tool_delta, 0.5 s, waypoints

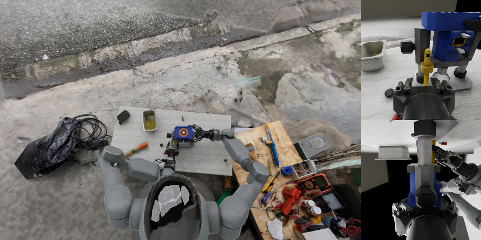R 44 1149 397, -98 -19 -1, 1 0 -100, 81. L -30 1295 379, 10 48 87, 99 0 -11, 51. Camera 1553, 1 92 39, 100 -1 0

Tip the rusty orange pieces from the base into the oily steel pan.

R500500500500500500458 L503501515511500494501
